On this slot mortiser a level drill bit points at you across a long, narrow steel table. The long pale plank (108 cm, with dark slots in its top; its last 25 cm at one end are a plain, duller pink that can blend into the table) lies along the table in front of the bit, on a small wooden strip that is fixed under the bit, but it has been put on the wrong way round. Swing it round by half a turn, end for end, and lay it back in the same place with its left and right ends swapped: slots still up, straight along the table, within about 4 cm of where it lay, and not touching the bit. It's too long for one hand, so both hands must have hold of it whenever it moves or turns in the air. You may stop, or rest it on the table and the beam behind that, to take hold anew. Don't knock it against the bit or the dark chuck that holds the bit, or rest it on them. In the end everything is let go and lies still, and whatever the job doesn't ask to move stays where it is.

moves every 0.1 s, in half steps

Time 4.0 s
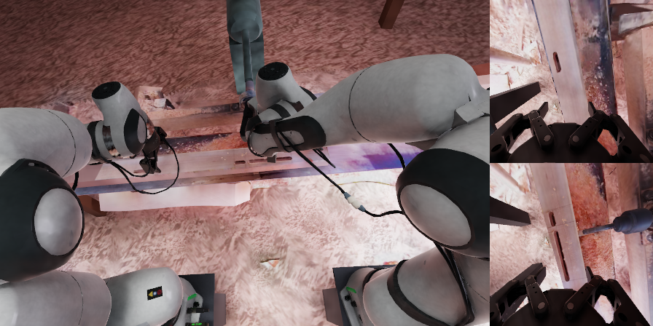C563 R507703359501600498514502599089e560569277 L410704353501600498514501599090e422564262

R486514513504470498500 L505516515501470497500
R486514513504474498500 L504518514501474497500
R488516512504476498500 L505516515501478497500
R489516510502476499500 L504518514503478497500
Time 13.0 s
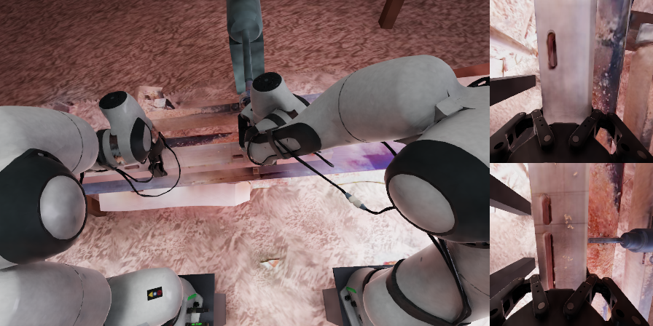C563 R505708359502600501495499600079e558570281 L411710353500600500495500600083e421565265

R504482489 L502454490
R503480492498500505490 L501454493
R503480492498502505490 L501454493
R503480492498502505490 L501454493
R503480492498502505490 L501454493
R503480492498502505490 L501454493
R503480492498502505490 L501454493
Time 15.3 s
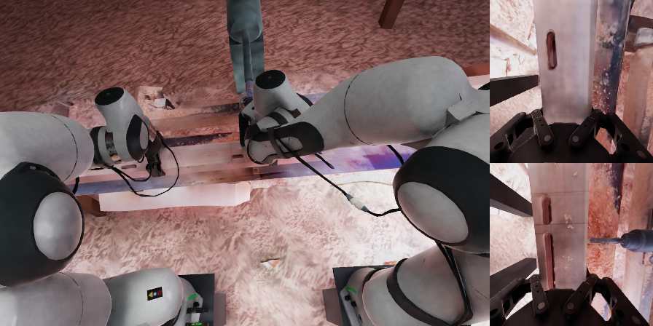C563 R505705357500600500495500600079e560569278 L411705351500600499495501600083e422564260

R513502476500514500490 L511492519503514501490
R518502463501520502490 L515492528503520501490
R522502439501532502490 L524492542503532501490
R524502423503540501490 L529494553503540501490
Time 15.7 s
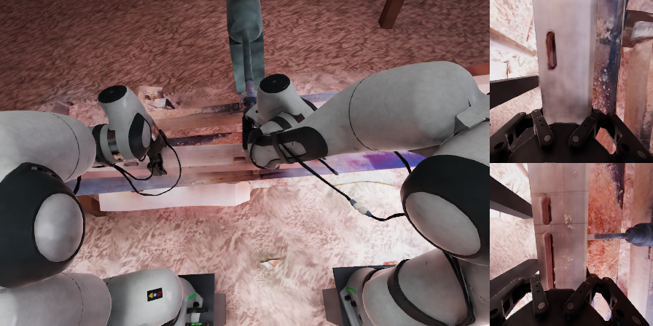C563 R507706352500600499501501600079e561567274 L413704352500600499502501600083e423564261

R521502408503548501490 L536498563503548501490
R515502400503552501490 L541506569501554502490
R509500419503544501490 L533510562501546502490
R500498419503546501490 L537514565501546502490
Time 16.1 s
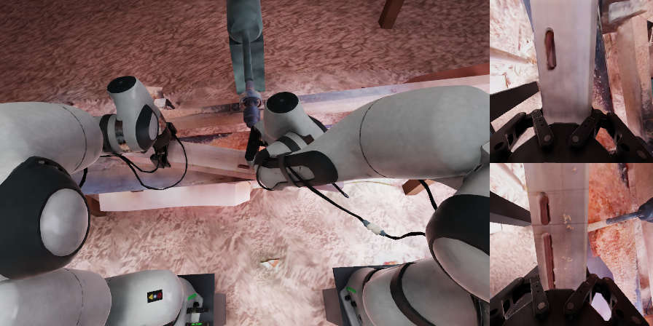C563 R511706339500600499522501598079e562565265 L419703358500600499522501597083e423565264

R492496416503548501490 L537514566501548502490
R486496432503540503490 L530514559501542502490
R479496426503544503490 L538514562501546502490
R473496422503548503490 L544514566501550502490
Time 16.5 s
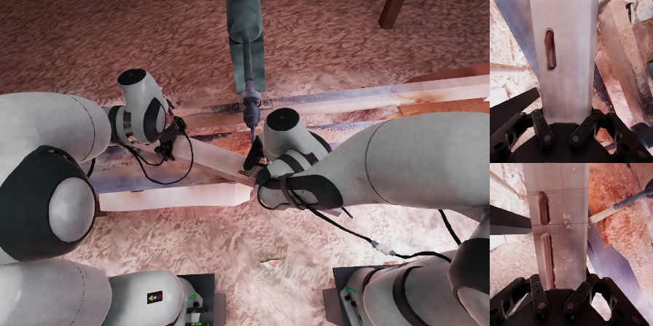C563 R510707328501600499541500591079e563563257 L424703364499600500541500591083e423566268

R474496439503540503490 L535514557499540503490
R466496436503544503490 L543518559501546502490
R458498433503546503490 L549522563498548501490
R463496449503538503490 L538522553498540501490
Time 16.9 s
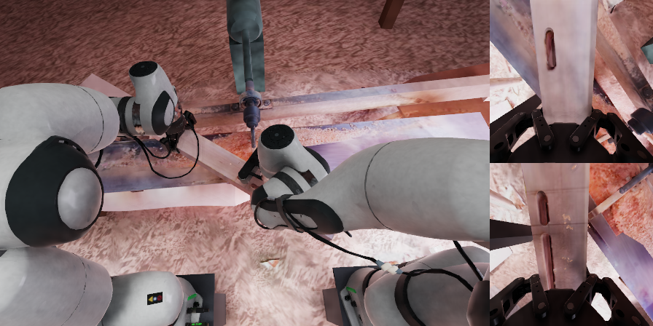C563 R507707317501600499558500581079e563563251 L430703370499600501558500581083e424568273

R451500448504542505490 L546526556498544501490
R444502446506546504490 L551530558498548501490
R429508442506552504490 L558534563498554501490
R418512443503556503490 L565540565498558501490
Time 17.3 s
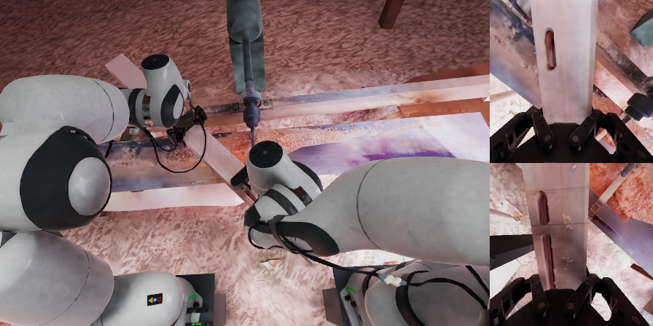C563 R500709308502600500575499566079e562563249 L437703377500600502575499566083e424570279

R434508462503542503490 L547540549496544502490
R427516472502540504490 L543550546495542503490
R417524477502540504490 L540556548495542503490
R425520486502532504490 L527552540495534504490
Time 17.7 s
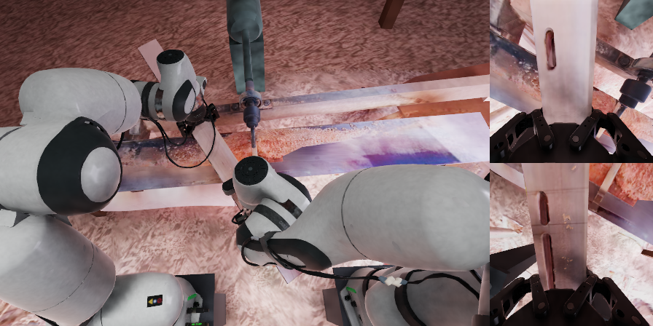C563 R492711302501600500587499548079e560563251 L445706383500600502587499549083e425573285

R423530491502532504490 L530560541497536503490
R426536497501532502490 L533566542496534502490
R440530504501524502490 L525558535498528501490
R447538505500522500490 L522568529498524501490
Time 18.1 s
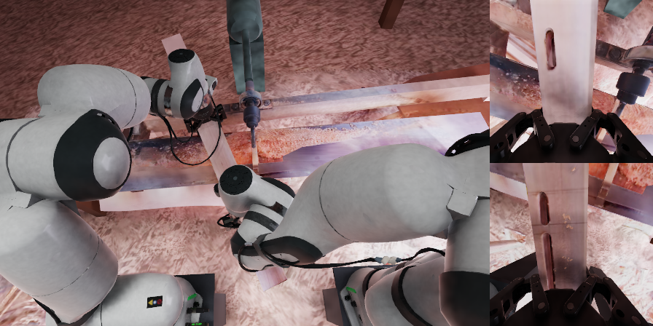C563 R484715300500600501594500535079e556565260 L449710387500600501594500535083e425577290

R456544505500516500490 L518572525498520501490
R464538508500512500490 L514564520498514501490
R476538509500508500490 L510564517498510501490
R485538509 L506562513500506500490
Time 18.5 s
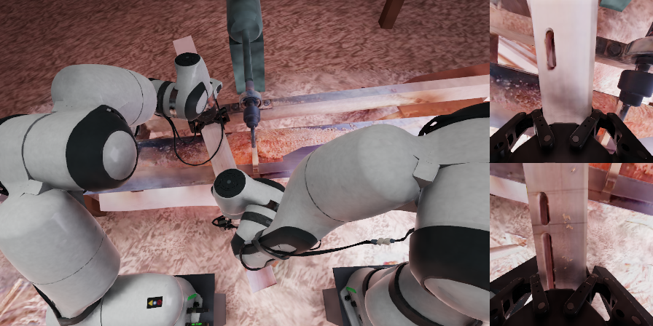C563 R480719300500600500596500529079e552567268 L451716389500600500595500530083e426581295

R489530510 L505552511
R488528508 L504550509
R488528508 L502546508
R488524508 L502542508
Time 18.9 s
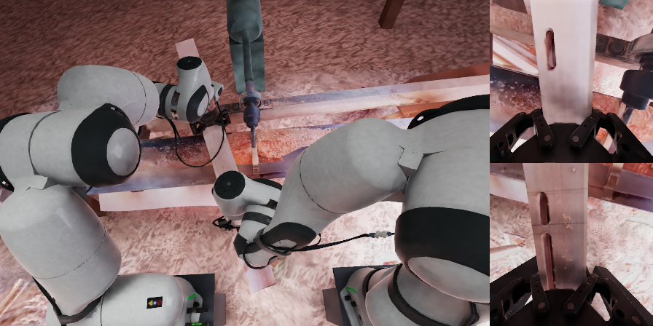C563 R480722300500600500596500529079e551569272 L451719389500600500596500529083e426582297

R488524508 L502544508
R490526507 L502546508
R491526509 L502546508
R491526509 L502546508
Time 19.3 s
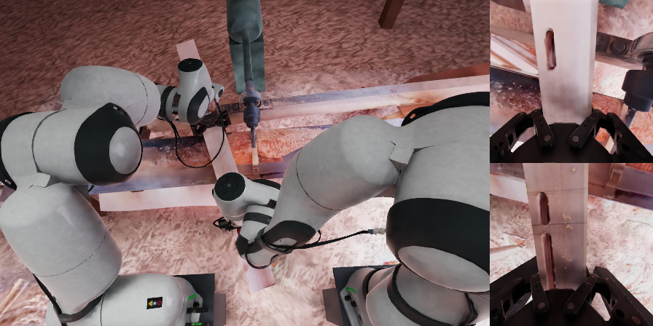C563 R480724300500600500596500528079e550570274 L451721389500600500596500529083e426583298

R491524509 L502544508
R491524509 L502542508
R490520507 L501538506
R490516507 L501536506
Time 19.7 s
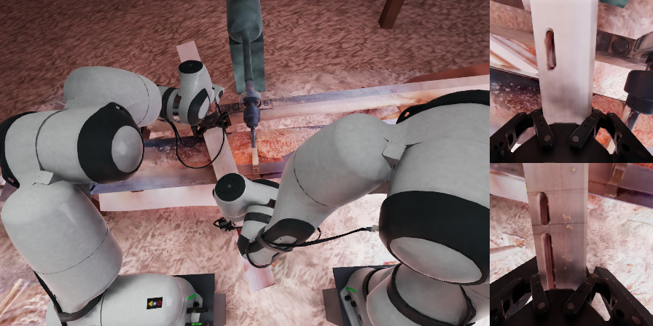C563 R480726300500600500596500528079e549571275 L451723389500600500596500529083e426584299

R492514506 L503532505
R493512508 L503532505
R493512508 L503530507
R493512508 L503530505
R493512508 L503530505
R493512508 L503530505
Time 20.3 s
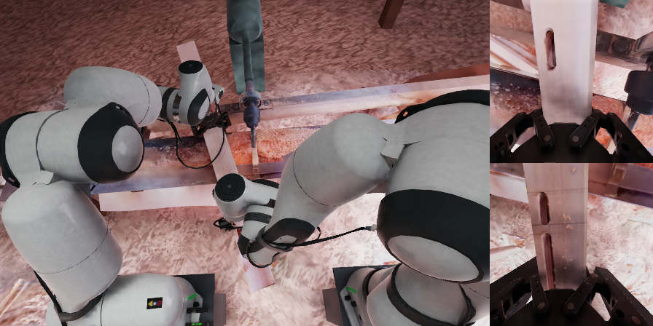C563 R480726300500600500596500528079e549571276 L451723389500600500596500529083e426584299

R492510506 L503532505
R493508503 L503532503
R496504502 L503530501
L504526500
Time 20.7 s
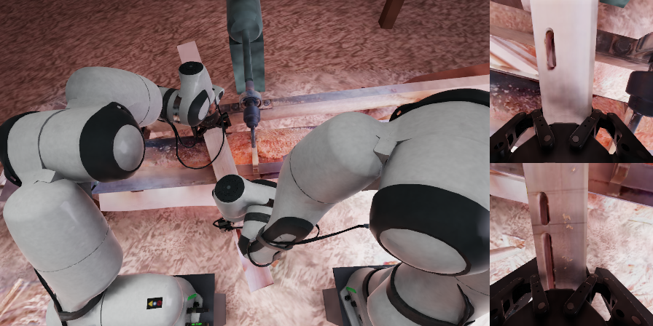C563 R479728300500600500596500528079e548572277 L451724390500600500596500528083e426585300

R497498503 L505522502
R497498503 L505520502
R498498505 L505520502
R497498503 L505520502
R499498503 L504520500
R499496503 L504520500
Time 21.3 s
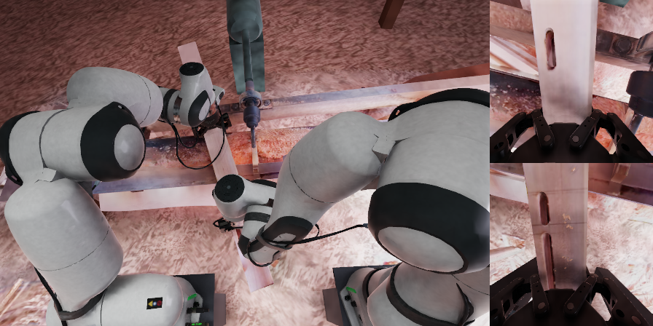C563 R479728300500600500596500528079e547572277 L451725390500600500596500528083e426585300

R497496503 L503516501
R498494505 L501512502
R496492506 L501510502
R496492506 L501508502
R496492506 L501508502
R496492506 L501508502
R496492506 L501508502
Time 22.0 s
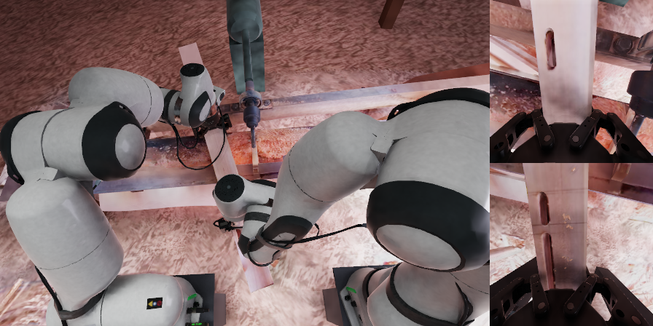C563 R479729300500600499596500527079e547572278 L451726390500600500596500528083e426586301

R498492505 L501508502
R497492503 L500508500
R497492503 L500506500
R497492503 L500506500
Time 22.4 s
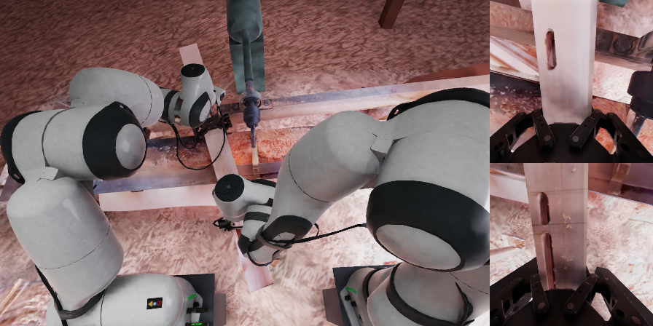C563 R479729301500600500596500527079e547572278 L451726390499600501596500528083e426586301

R499492503 L502506499
R499492503 L501506497
R499492503 L501506497
R499492503 L501504497
R499492503 L501504497
R499492503 L501504497
R499492503 L501504497
R499494503 L501504497
R501494502 L503504497
R501494502 L504504498
R501494502 L504504498
R501494502502498499514 L504504498498500501514
R501494502502498499511 L504502498500500500507
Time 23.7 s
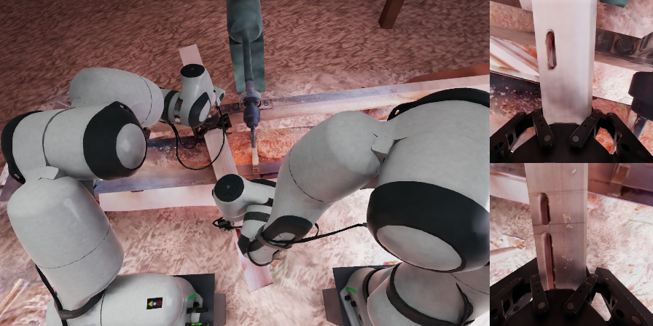C563 R478728301500600500596500528082e547572277 L451726390499600501596501528085e426586301

R500496500502498499511 L505502496500500500507
R503498497 L505502496
R510508480 L501510493
R513514472494498496500 L499516489
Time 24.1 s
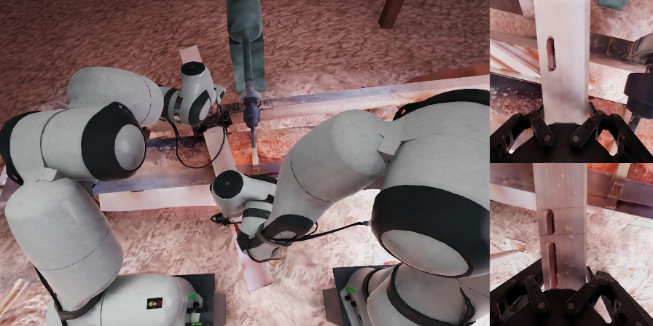C563 R477725305498600503596501528089e548571276 L451724391499600502596500527090e426585300

R514518469494498496500 L499520489
R514518469493498494500 L499520489
R514518469493498494500 L499520489
R514518469493498494500 L499520489
R514518469494498496500 L499520489
R518510467494498496500 L500514485
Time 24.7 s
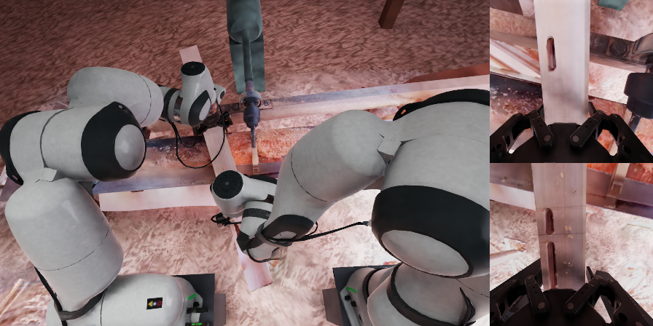C563 R477726305499600503596500528089e548571276 L451724391499600502596501527090e426585300

R519502465494498496500 L498506481
R521488464494498496500 L498488481
R523472465493498499500 L498470481
R524454467493498499500 L499448483497498497500
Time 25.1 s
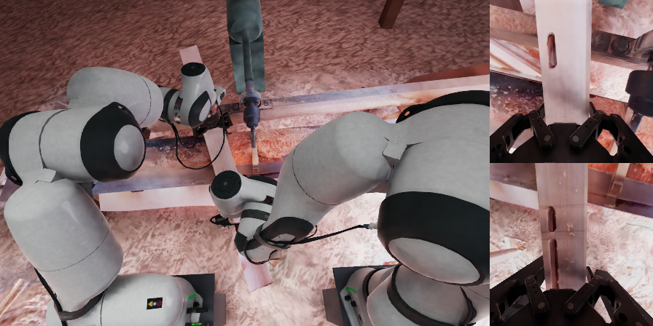C563 R477723303499600502596500529089e549570274 L451724390498600501596501527090e426584299

R525440473495500498500 L499432483
R531426481 L493414479496496495500
R533416487 L489402476497496495500
R548428509 L474416453497498495500
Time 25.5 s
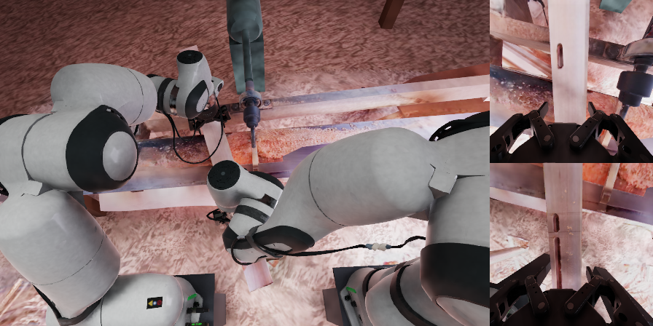C563 R478712304500600501596500529089e555566263 L450712389497600501596503528090e426579293

R561442527 L462432432497500493500
R570460542 L453450414497500493500
R556484527494500501500 L465470428497500493500
R549498535492500502500 L468480422497500493500
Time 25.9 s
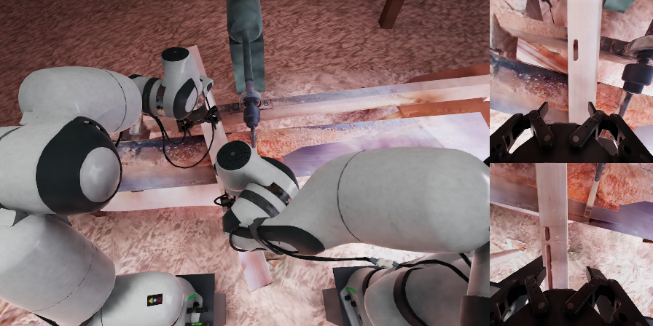C563 R486703312501600504596498529089e559564253 L443704381496600500596503529090e425573283

R543508540492500502500 L474488415497502493500
R544510552490500502500 L474490406496502491500
R535510543490500502500 L479492422498502492500
R525510550492500502500 L482490418500500491500
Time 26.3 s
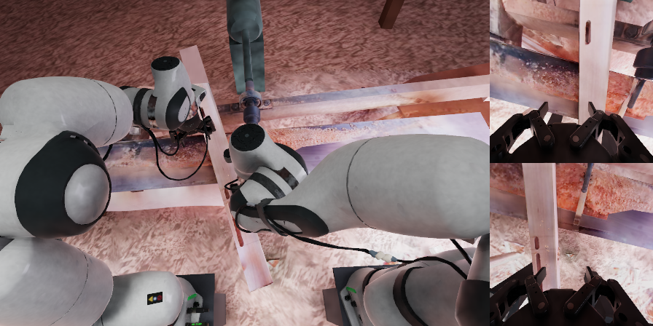C563 R492701321500600504596499528089e561563254 L439704369497600497596504528090e425569275

R515510557492498502500 L485490415500500491500
R511514567491498500500 L487492405500500491500
R508520556489498501500 L491492423503500492500
R502526561489498501500 L494492421503500492500
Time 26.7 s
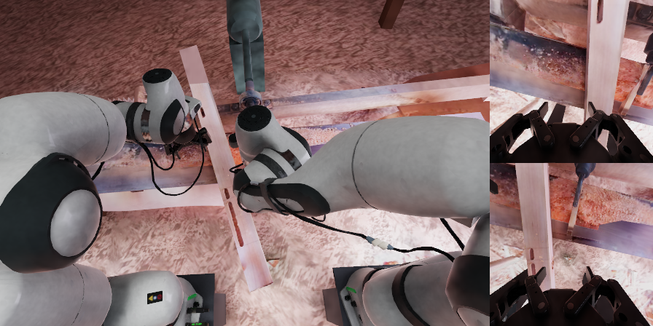C563 R495699331500600505596498527089e561564258 L436703357498600494596504529090e426565266

R496530568489496501500 L499492417503500492500
R491530577489496501500 L503492406501502493500
R491532561487496501500 L504492423504502494500
R484532565487496501500 L512490422504500494500
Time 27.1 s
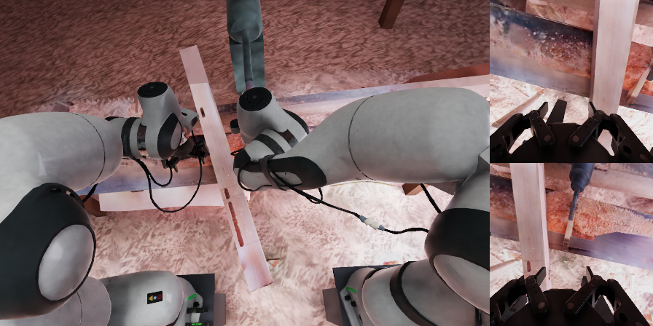C563 R496698343500600505596498527089e560565266 L436703345498600492596504529090e428563256

R478532567489496501500 L520490420503500492500
R471532575489496501500 L527492410500500491500
R474532558489498501500 L523492426501502493500
R469534561489498501500 L528490423501502493500
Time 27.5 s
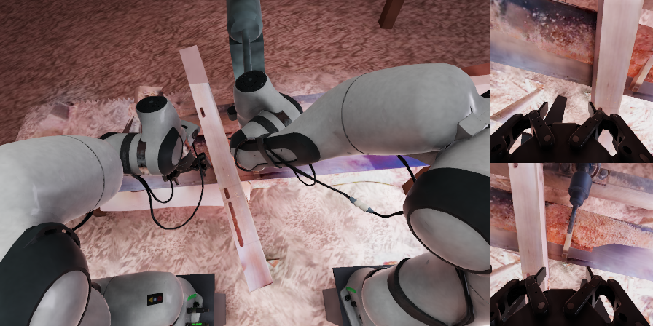C563 R494698354501600504596498528089e559568275 L438703333499600491596503529090e429562247

R462536562489498501500 L535488420498502492500
R457534569489498501500 L545488411498502492500
R461536553490500502500 L539488427498502492500
R454538552490500502500 L543488427498502492500
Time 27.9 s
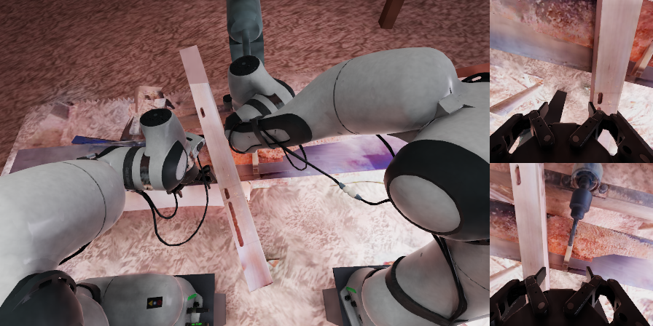C563 R490697365500600504596499529089e557572283 L442703322500599488596503528090e430563237

R447540551489500501500 L549488424498500492500
R438538555491498500500 L558488420497500493500
R443538544491500500500 L549490435498498492500
R437542545491500500500 L555490437498498492500
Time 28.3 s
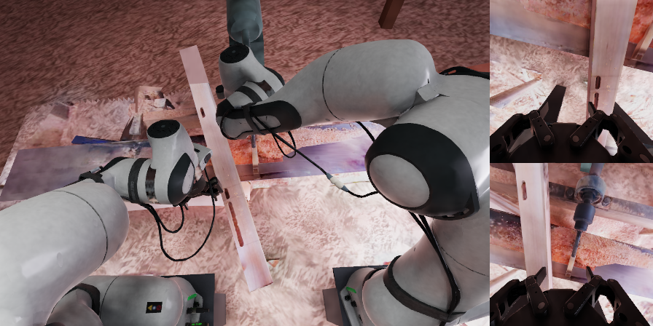C563 R484696373500600504596499529089e555576290 L449703311501599485596503527090e430564229

R432544545491500500500 L561490436497496493500
R424544551491500500500 L572492431495496494500
R433544540491500500500 L562492445497498493500
R427548538489502501500 L569494448497498493500
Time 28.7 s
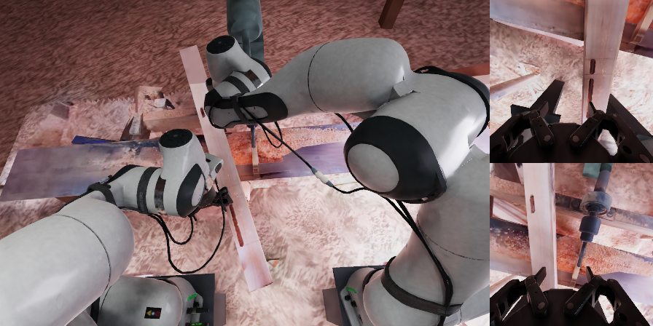C563 R476696381501600504596498529089e551582297 L457703303502598482596503527090e429565223

R422552536489502501500 L575494448496498491500
R412552539492500502500 L584496443493496490500
R424552531492500502500 L571496454494496492500
R420560526492500502500 L576502460492496493500
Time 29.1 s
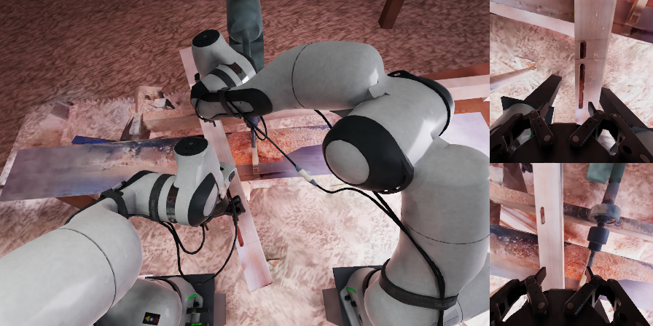C563 R466696387500600503596499529089e545590303 L466703295503598479596503527090e428565222

R422566521491502500500 L579508466491496491500
R423568518491502500500 L582510468490498489500
R432568514491500500500 L577512475489498490500e519492542
R444574508491500500500 L568520486490498492500
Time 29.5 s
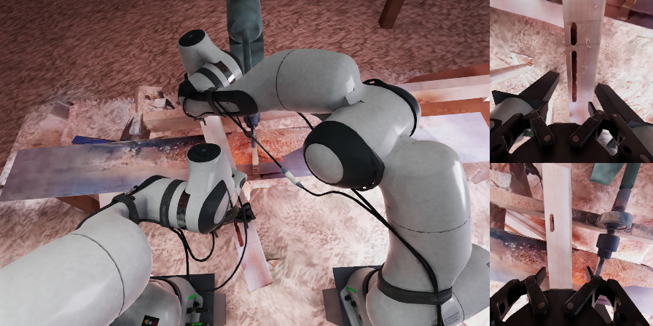C563 R457699390500600503596499529089e539598306 L473704290504597476596503526090e428565223

R458576504493500499500 L559526495491496491500
R467576500493502499500 L552528502493494490500
R474572497493502499500 L547528507493494490500
R477568493491500500500 L543524507494494492500
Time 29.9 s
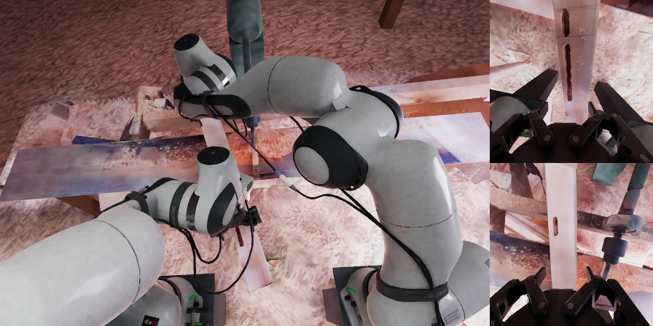C563 R453703392500600503596499529089e536603308 L477708288504596474596503526090e431564228

R481564491491500500500 L541520507494496492500
R482564491491500500500 L537520509496496491500
R486568489494500501500 L534520511497494493500
R488568488494500501500 L529520511498494492500
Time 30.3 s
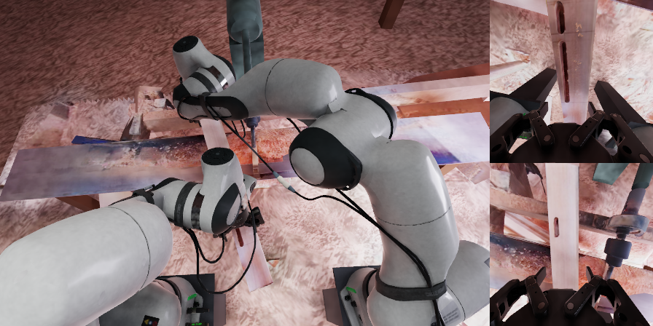C563 R452705393500600503596499529089e535605309 L479710288504596472597503526090e432563233

R490564487494500501500 L528516509498494492500
R488558488494500501500 L527510510498494492500
R486554489494500501500 L525506511498494492500
R486552489 L525504511498494492500
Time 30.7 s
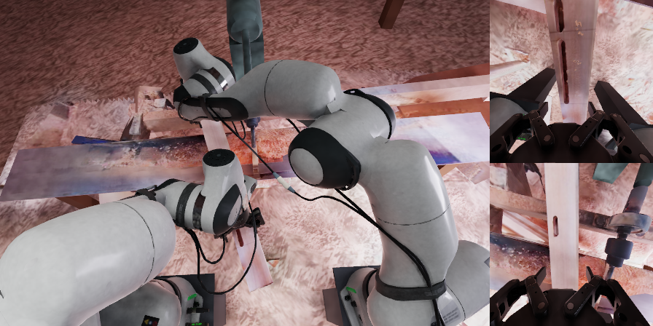C563 R452706392501600502596499529089e535606309 L479712288504596472596503526090e433563235

R488552488494500501500 L525502511498494492500
R488552488494500501500 L525502511498496492500
R490552487494500501500 L525502511498496492500
R490552487494500501500 L525502511498496492500
R490554487494500501500 L525504511498496492500
R490554487494500501500 L525504511498496492500
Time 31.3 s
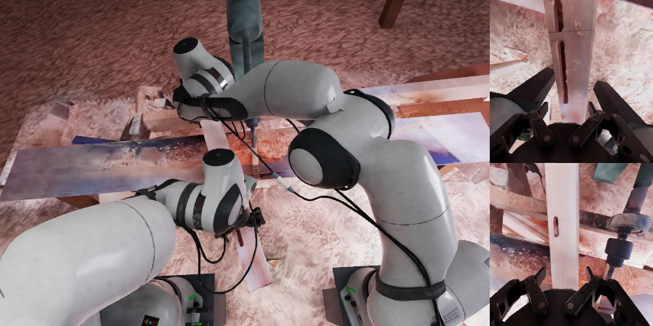C563 R452706393501600502596499529089e534606309 L480712288505596472596503527090e433563235

R490554487494500501500 L520504510499496494500
R490552487494500501500 L517504508499498494500
R490552487494500501500 L517504508499498494500
R489548490 L516502506499498494500
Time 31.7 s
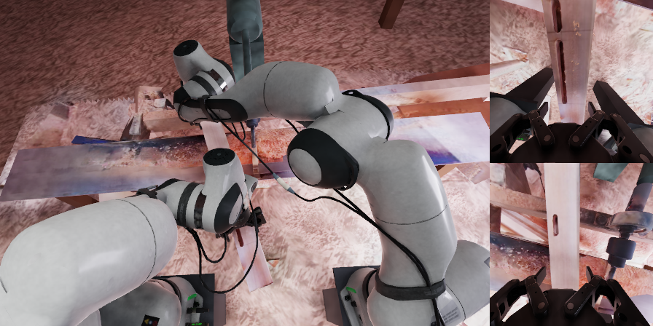C563 R452708392501600501596499529089e534607310 L480712288505596472596503527090e433563236

R490538493 L514502507499498494500
R490532493 L514502507499498494500
R490530493 L514502507499498494500
R490530493 L514502507499498494500
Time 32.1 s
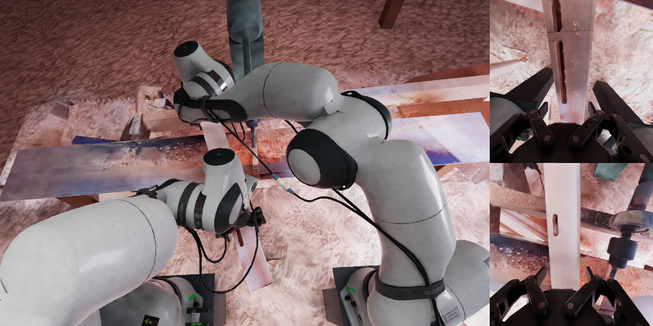C563 R452708392501600501596499529089e534608310 L480712288506596472596502528090e433563236

R492530493 L514502507499498494500
R492532493 L512502508
R492532493 L509502505
R492532493 L505502502
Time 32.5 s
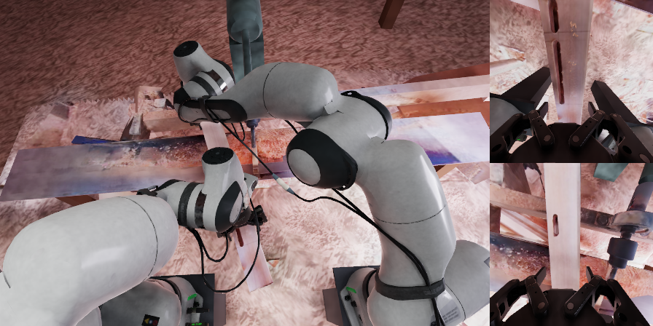C563 R452708392501600501596499529089e534608310 L482712289508596472596500529090e433563237

R492532493 L503502501
R492532493
R492532493
R492528493
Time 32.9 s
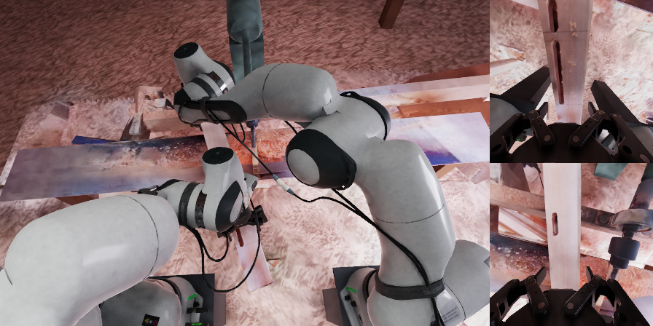C563 R452710391501600500596499529089e534608310 L482712289508595471596500529090e433563237

R491520495
R491510500
R493500499
R494496501
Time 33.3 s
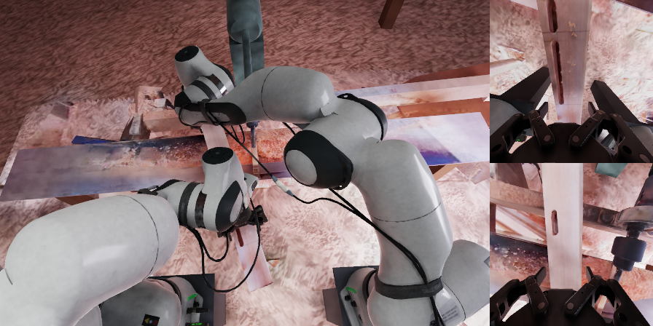C563 R452713391501600500596499529089e533610311 L482712289508596472596500528090e433563237

R495496498
R497498497
R497498497
R497498497
R497498497
R497498497
R497498497
R497498497
R497498497
R498500496
R498500496
R498500496
R497504497 L502506499
R495506498501500502500 L501512497503500501500
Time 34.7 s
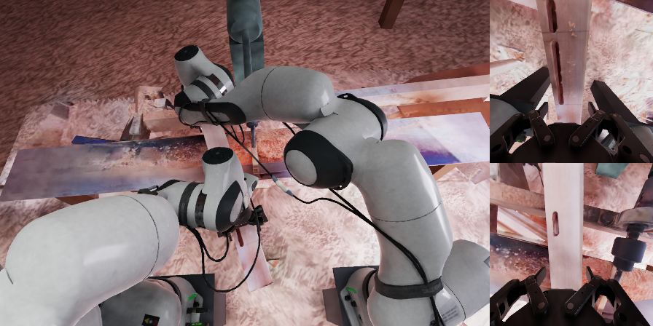C563 R451712392501600500596499529089e533610311 L482712289509596472596500528090e434563238

R495508498 L500516496
R495514498 L499520494
R498518496 L497522493
R501522497 L495522494
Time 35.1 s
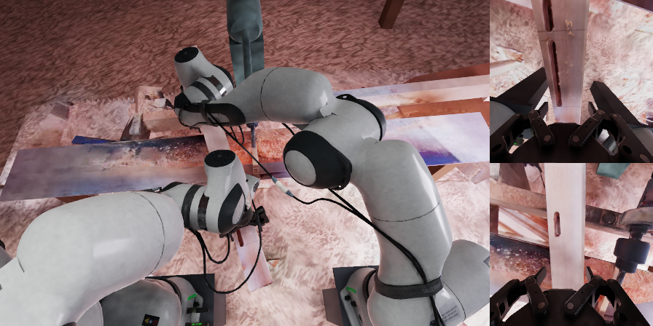C563 R450714392500600501596500529089e533611311 L483714289509596473596499528090e435563240

R501520497 L493518494
R502514499 L493512494
R504508498 L492508497
R504504500 L492504497
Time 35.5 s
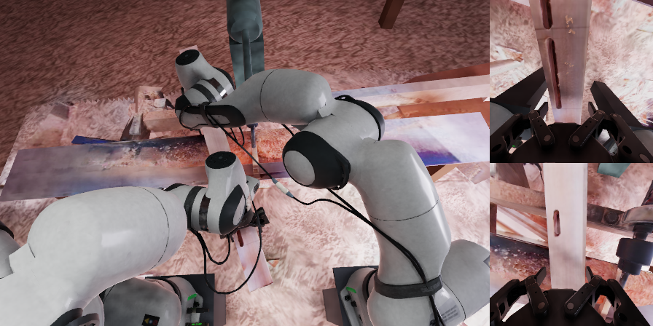C563 R450715391500600500596500529089e532612311 L483716289508596472596500528090e435563243

R504502500 L492502497
R504502500 L492502497
R504502500 L492502497
R504502500 L492502497
R504502500 L492502497
R504502500 L492502497
R504502500 L492502497
R504502500 L494502496
L495500498
hold
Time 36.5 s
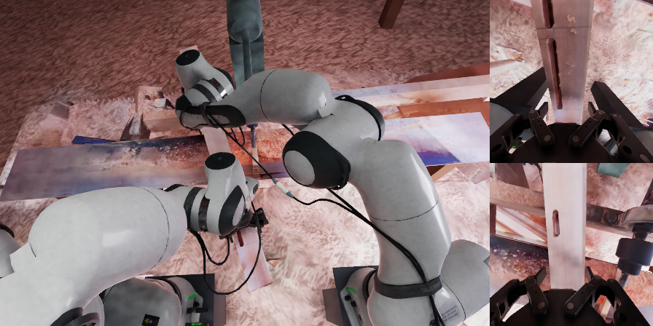C563 R450716392500600501596500529089e532612311 L482717289508596472596500528090e435563243

hold
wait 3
R502502499 L497502499
R502504499 L497504499
R502508499 L497506499
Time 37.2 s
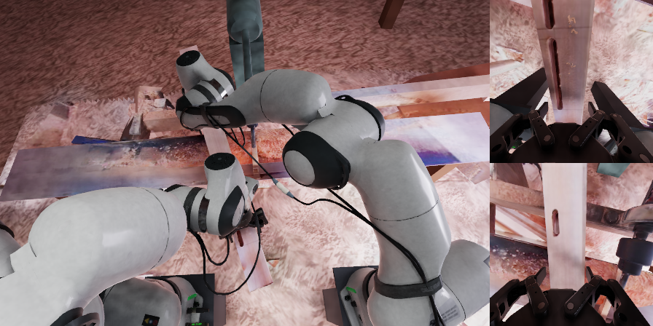C563 R450716391500600501596500529089e532612311 L482717289508596473596500528090e435563243

R502510499 L499508498
R502510499 L501510497
R500510500 L501512497
R500512500 L504514498
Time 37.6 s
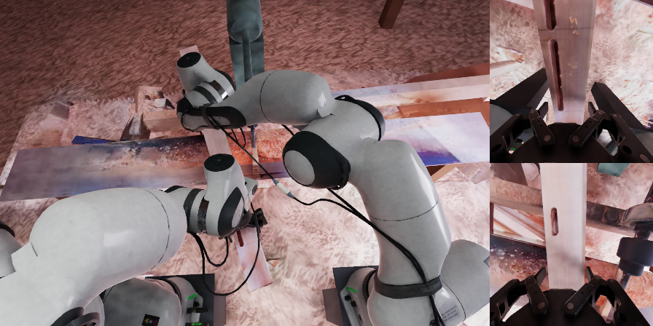C563 R451717391500600500596500529089e533612311 L481718289508596473596500528090e435563243

R498512501 L504516498
R499514503 L505518497
R497516503 L505518496
R497516503 L505518496
